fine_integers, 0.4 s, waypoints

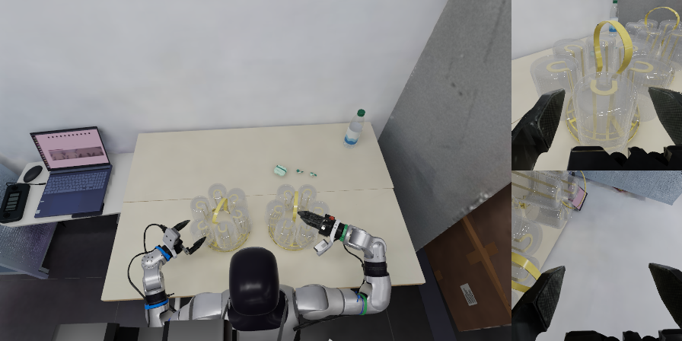R 237 -149 304, 51 86 -8, -23 22 95, 81. L 265 207 178, 66 -73 -17, -74 -67 -1, 81. Camera -129 -6 1128, 55 -1 -83, -6 -100 -3
23672,-14895,30418,2136,19527,16538,8134,26543,20739,17837,18959,-8496,15960,8124

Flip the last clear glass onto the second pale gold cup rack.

23672,-14892,30410,2128,19529,16524,8175,24659,23580,20863,18793,-8508,16130,8180
